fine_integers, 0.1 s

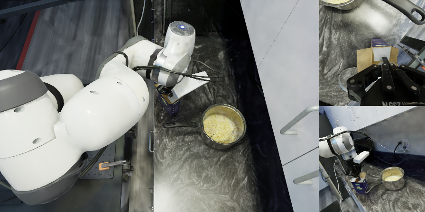R 392 138 143, -5 0 -100, -85 -52 4, 0. Camera 334 -343 938, 1 47 -88, 100 -3 0
39178,13836,14271,27240,-15238,-643,0

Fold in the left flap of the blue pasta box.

40435,13547,14541,27214,-15551,-38,34
